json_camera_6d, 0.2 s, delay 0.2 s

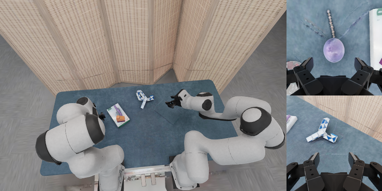R 204 34 1176, -54 -7 84, 68 -62 38, 60. L -352 209 1168, 2 54 84, 89 -40 24, 85. Camera 1190, -1 -53 -85
{"right": {"position": [0.204, 0.034, 1.176], "rotation": [-0.498, -0.780, -0.379, 0.682, -0.622, 0.385], "gripper": 0.060}, "left": {"position": [-0.352, 0.209, 1.168], "rotation": [-0.463, -0.744, 0.482, 0.886, -0.398, 0.236], "gripper": 0.085}}

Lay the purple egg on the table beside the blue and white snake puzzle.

{"right": {"position": [0.204, 0.034, 1.176], "rotation": [-0.498, -0.780, -0.378, 0.682, -0.622, 0.385], "gripper": 0.060}, "left": {"position": [-0.355, 0.227, 1.209], "rotation": [-0.421, -0.762, 0.492, 0.907, -0.363, 0.213], "gripper": 0.085}}
